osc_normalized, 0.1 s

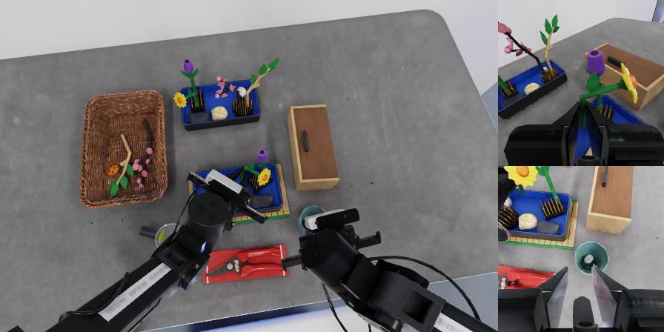R 244 -142 132, 58 6 -81, 11 -99 1, 28. L 385 -19 118, 76 -51 -40, -60 -78 -15, 7. Camera 161 0 743, 36 -5 -93, -13 -99 0

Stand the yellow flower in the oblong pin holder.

[0.000, 0.000, 0.000, 0.000, 0.000, 0.000, 0.33, -0.016, -0.026, 0.000, -0.037, -0.007, 0.016, 1.00]
